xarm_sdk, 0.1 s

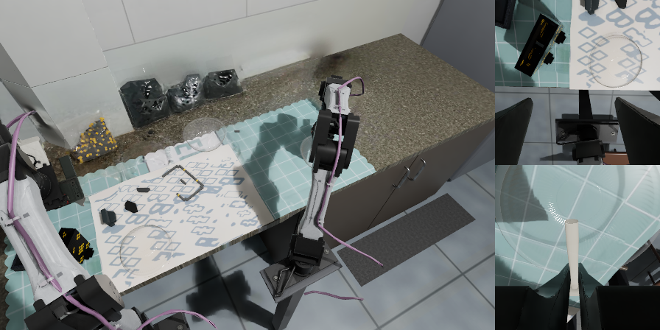R 303 -485 99, 3 -12 -99, -90 -44 2, 8. L 277 279 305, 47 2 -88, 3 -100 0, 87. Camera -218 61 901, 55 -28 -79, -45 -89 0
right.set_servo_cartesian([303.3, -484.5, 98.9, 178.7, -7.0, -63.5])
right.set_gripper_position(75)
left.set_servo_cartesian([276.9, 278.6, 305.0, -179.9, -27.9, 1.8])
left.set_gripper_position(850)

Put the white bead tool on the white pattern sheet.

right.set_servo_cartesian([306.4, -484.0, 111.3, 179.4, -8.9, -63.6])
right.set_gripper_position(0)
